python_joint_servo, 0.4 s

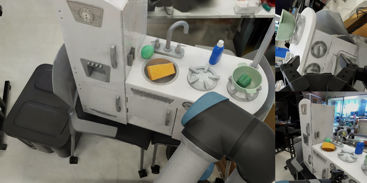R joints -218 -32 125 -245 -80 63, 584 -229 74, 80 -39 -45, -54 -15 -83, 85. Camera -8 61 1138, 57 3 -82, 6 -100 0
arm.servo_j([-3.805, -0.563, 2.183, -4.281, -1.390, 1.093])
arm.gripper.move(0.085)

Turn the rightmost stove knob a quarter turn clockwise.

finish()
